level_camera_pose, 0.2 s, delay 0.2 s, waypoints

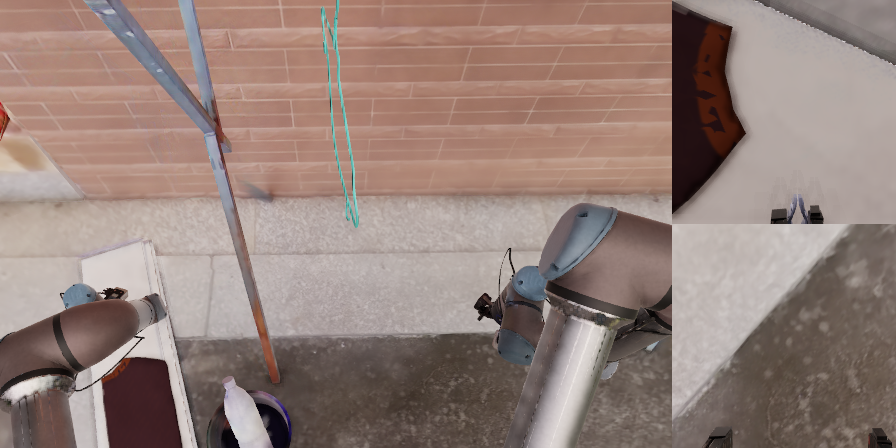R 410 1269 394, 0 100 -1, 67 -1 -74, 75. L -669 1533 464, 0 100 0, -68 0 74, 14. Camera 1631, 0 87 49, 100 0 0
R602817348500600499567499426075 L333883366500600500432500574014

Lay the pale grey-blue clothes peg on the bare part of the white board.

R602817349500600499567499426075 L332894366500600500432500573005
